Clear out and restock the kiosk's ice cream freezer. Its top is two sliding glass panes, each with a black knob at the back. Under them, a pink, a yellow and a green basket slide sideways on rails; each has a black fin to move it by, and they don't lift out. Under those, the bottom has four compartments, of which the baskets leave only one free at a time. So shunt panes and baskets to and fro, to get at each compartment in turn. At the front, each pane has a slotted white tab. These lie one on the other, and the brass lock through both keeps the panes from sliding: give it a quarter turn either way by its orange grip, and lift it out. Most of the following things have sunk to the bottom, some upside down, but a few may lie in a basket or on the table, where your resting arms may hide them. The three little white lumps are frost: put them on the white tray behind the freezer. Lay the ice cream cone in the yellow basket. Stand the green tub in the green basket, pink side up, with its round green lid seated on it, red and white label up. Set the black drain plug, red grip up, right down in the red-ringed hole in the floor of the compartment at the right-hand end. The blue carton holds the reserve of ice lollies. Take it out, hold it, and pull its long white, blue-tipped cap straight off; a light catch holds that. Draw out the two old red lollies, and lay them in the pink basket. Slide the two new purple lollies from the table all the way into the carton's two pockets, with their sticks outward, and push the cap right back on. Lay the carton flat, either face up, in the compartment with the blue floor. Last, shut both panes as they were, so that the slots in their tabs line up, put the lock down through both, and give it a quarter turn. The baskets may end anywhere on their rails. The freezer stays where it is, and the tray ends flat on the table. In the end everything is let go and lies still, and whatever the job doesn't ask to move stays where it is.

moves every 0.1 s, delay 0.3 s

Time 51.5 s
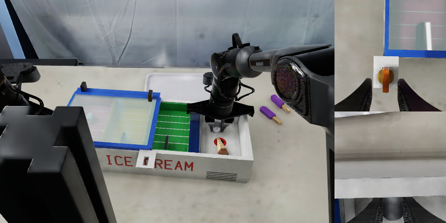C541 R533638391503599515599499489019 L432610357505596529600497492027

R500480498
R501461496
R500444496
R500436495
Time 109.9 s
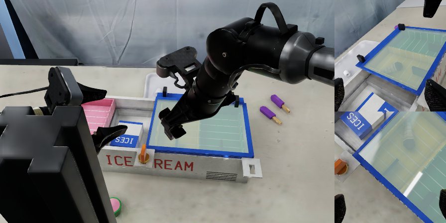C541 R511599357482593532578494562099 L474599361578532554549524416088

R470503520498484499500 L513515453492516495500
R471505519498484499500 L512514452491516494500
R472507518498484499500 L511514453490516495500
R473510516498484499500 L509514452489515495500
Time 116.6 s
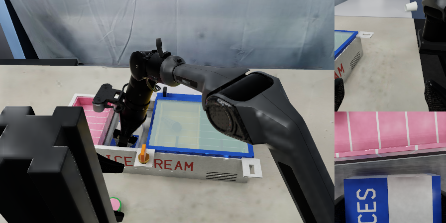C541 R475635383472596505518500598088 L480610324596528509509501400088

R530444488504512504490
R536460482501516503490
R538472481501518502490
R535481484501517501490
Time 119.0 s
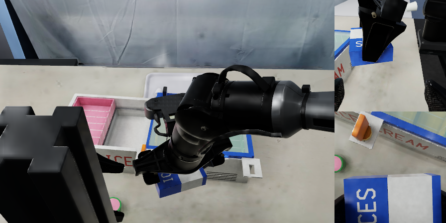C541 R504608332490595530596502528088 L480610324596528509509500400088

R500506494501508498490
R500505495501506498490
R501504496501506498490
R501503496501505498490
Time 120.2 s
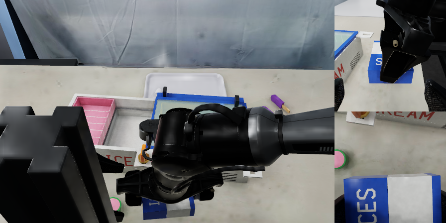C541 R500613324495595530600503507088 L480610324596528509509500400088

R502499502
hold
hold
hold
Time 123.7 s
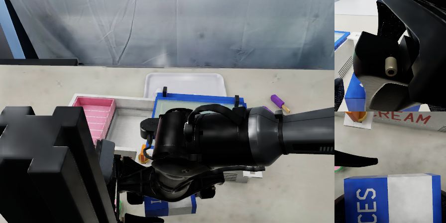C541 R501613325496595532600502507088 L496616324596528509509500400081

L500499500500500500460
L500499500500500500460
R500500500500500500514
R500500500500500500513
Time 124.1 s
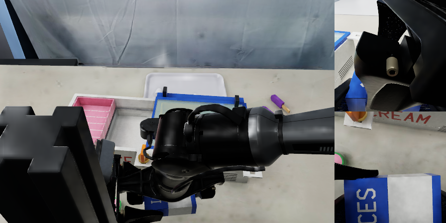C541 R501613324496595532600501507088 L496616324596528509509500400063

R499500500500500500511
L501497499
L501496499
L501496499
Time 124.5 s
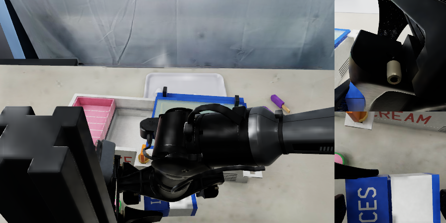C541 R501613325496595532600502507099 L496617325595529509510500400063

R504490499499497505500 L501496500
R506479499498494511500 L501497500
R508476498498487511500 L501497500
R508480496497482508500 L501497500
R505489496498478502487 L501498500
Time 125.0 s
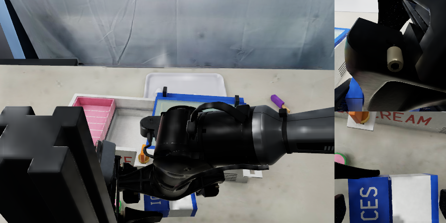C541 R501610325493595532600504509099 L496617324595530509509500400063

R503497496499477498487
R502501497500477496494
R502502498500477496500
R502501498500477496500
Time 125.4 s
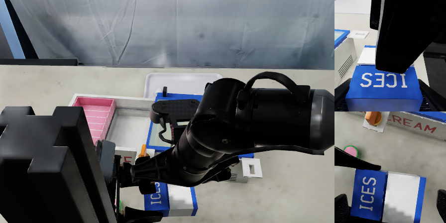C541 R504604324481594527596511527090 L496617324595529509509500400063

R502501498500477496500
R502501498500477496500
R502500498500478496500
R502500498500478496500
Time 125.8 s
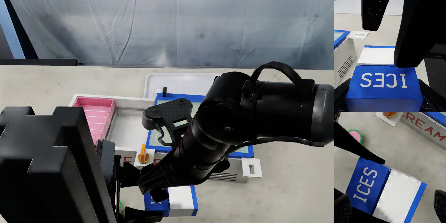C541 R505604324480595523586506551087 L496617324595528509509500400063

R501500498500478496500
R501500498500477495500
R501501499500477495500
R501502499499478495500
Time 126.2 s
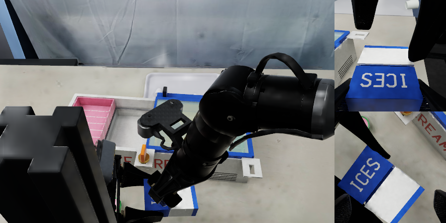C541 R507604324480596519570501572087 L496617324595528509509500400063

R501502499499478495500
R501502498499478495500
R501502498499477495500
R501502499499478495500
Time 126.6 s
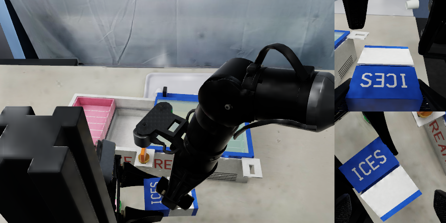C541 R508604324482597514549496587087 L496617324595528509509500400063

R501502499499478496500
R501502499499478496500
R501502499499478496500
R500509499499483497500
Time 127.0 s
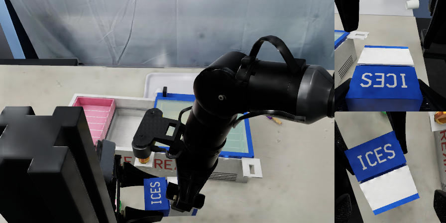C541 R509604324485598510525494597087 L496617324595528509509500400063

R500515499499489498500
R499518499498493499500
R499519500498496500500
R498516500498497501500
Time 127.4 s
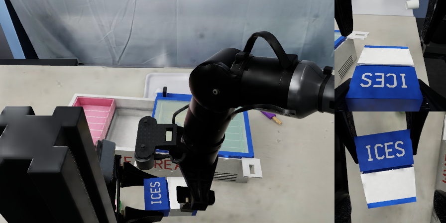C541 R509605325488599508502492600087 L496617324595528509509500400063

R498514500
R498513500499498501500
R498514500
R499514500498498501500
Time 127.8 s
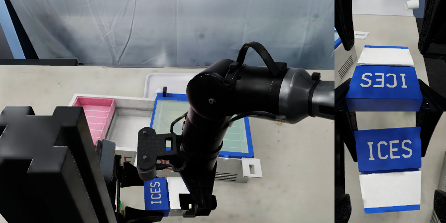C541 R509609325488599506495493600087 L496617324595528509509500400063

R499511499
R499507499
R499505499
R499505499
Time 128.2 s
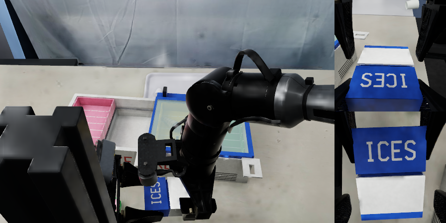C541 R509612325488599506492493599087 L496617324595528509509500400063

R499505499
R499505499
R499503499
hold
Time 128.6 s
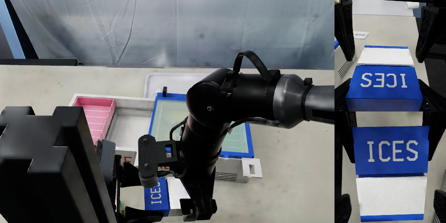C541 R509612325488599506491493599087 L496617324595528509509500400063

hold
hold
hold
R499504501500501500487
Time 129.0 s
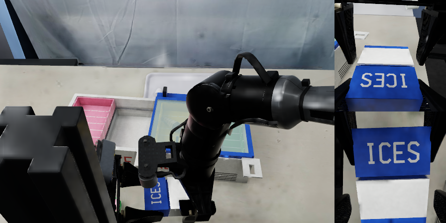C541 R509613325487599505492494600087 L496617324595528509509500400063

R498507501500501500487
R498506501500501500460
R498503500500501500460
R498500500500501500460
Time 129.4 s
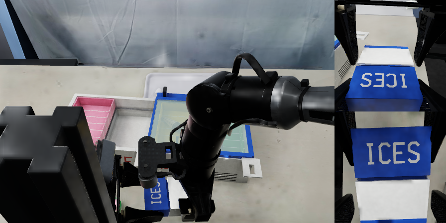C541 R509614325487599504493495600078 L496617324595528509509500400063

R499500500500501500460
R499500499500501500460
hold
hold
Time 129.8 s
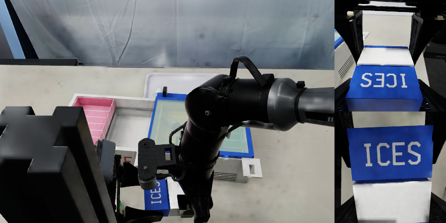C541 R509615325487599504493495600063 L496617324595529509509500400063

R506499501501501494490
R514497502501501488490
R528497503501500489490
R541498505501499492490
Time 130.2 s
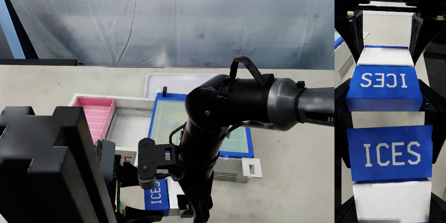C541 R509615325488599504494495600063 L496617324595529509509500400063

R539500504501499494490
R546501503500499493490 L498503498
R545498504501499496490 L498503498
R537496503 L498503498
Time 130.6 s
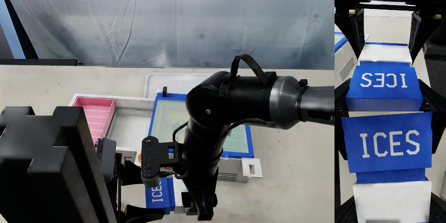C541 R511614326492600506495494600063 L497616325596528509509500400063

R539496502500502498490 L498503499
R542495501500506499490 L499502499
R544494500499508499490
R545497499499508499490
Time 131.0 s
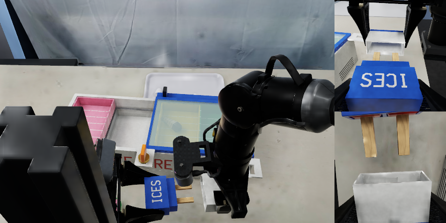C541 R526615327497600506497494600063 L497616325596528509509500400063

R545500498499508499490
R543502497499508499490
R542507497498509499490
R541511497498509500490
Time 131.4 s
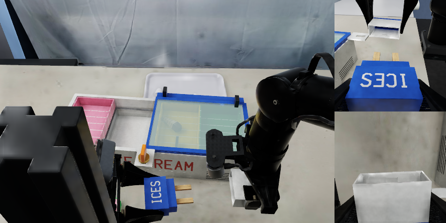C541 R540614328498600506508494600063 L496616324596528509509500400063

R538513497499508500490
R536516499500507500490
R535519501500507500490
R533520501500507500490
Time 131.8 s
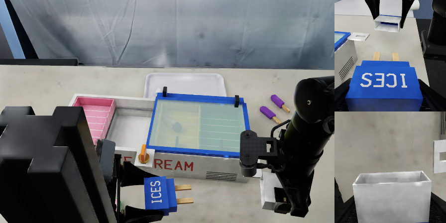C541 R554617327500600503521497598063 L496616324596528509509500400063

R531525501500507500490
R529527501500506500490
R526526501500506500490
R518518501500503500490
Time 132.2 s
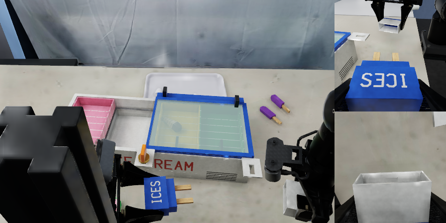C541 R566624327500600502531498595063 L496616324596528509509500400063

R510517500
R504517499
R502518498
R502515500
